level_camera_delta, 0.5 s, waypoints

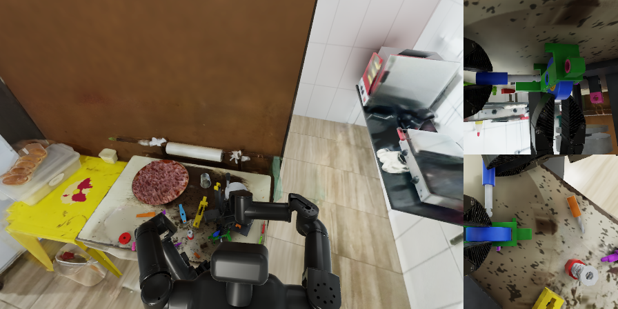R -43 1141 500, -26 96 -13, -40 1 92, 18. L -17 1170 398, 70 24 67, 23 -97 11, 16. Camera 1207, 1 73 68, 100 -2 0

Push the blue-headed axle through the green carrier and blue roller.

R500500500500500500482 L497501505501501500484
